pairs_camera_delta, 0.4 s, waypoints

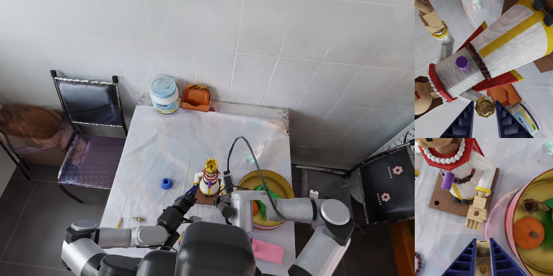R 84 253 1087, -11 3 99, 98 -16 12, 18. L -50 218 1162, 54 -55 63, -53 37 77, 27. Camera 1264, 2 -49 -87

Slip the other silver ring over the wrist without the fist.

R: position x=-28 y=-2 z=+9 rotation rx=+0.2 ry=-0.1 rz=-0.1 grip=-18 | L: position x=-11 y=+20 z=-15 rotation rx=-2.1 ry=+3.6 rz=+4.6 grip=-1
